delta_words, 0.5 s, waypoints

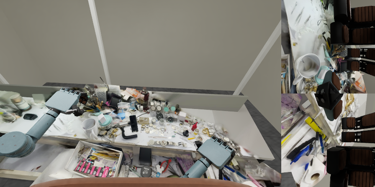R 401 643 299, 38 92 7, -91 39 -15, 16, tips -73 -79 102, -70 -103 106, -49 -116 106, -14 -81 62, 5 -92 52. L -326 455 452, -3 97 25, -10 -25 96, 35, tips -73 78 104, -74 120 110, -52 134 110, -12 83 61, 8 92 53. Base. Camera 705, 0 63 78, 100 1 0

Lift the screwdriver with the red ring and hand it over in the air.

R down 62 near 5 tipnear 1 open 2t500500500i500500500m500500500l500500500 L tipaway 0 open 2t501501499i500500500m500500500r500500500
